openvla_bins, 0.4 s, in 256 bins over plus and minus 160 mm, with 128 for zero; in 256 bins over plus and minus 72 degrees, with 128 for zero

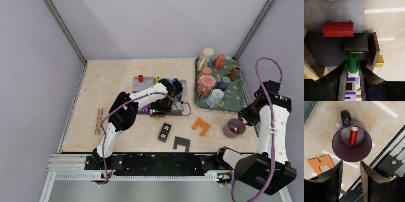R 452 96 736, 32 32 89, 50 75 -44, 28. L 37 61 919, 0 50 86, -5 86 -50, 18. Camera 863, -3 -50 -87

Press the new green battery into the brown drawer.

128 128 128 128 128 128 80 128 129 128 128 128 128 0
